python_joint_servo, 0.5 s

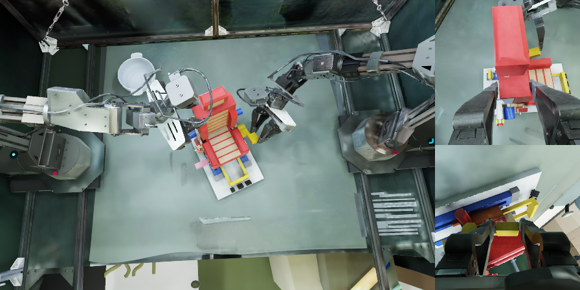R joints -29 3 39 63 53 -83, 18 -101 95, -55 51 -66, -84 -35 42, 30. L joints -5 -15 26 33 40 -45, 38 54 247, 28 -68 -67, -93 -37 -2, 39. Camera -204 20 861, 26 -1 -97, -6 -100 -1
right.servo_j([-0.502, 0.054, 0.678, 1.102, 0.928, -1.447])
right.gripper.move(0.030)
left.servo_j([-0.093, -0.260, 0.445, 0.574, 0.695, -0.778])
left.gripper.move(0.039)

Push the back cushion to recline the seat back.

right.servo_j([-0.505, 0.057, 0.675, 1.101, 0.934, -1.447])
right.gripper.move(0.000)
left.servo_j([0.015, -0.302, 0.490, 0.387, 0.594, -0.643])
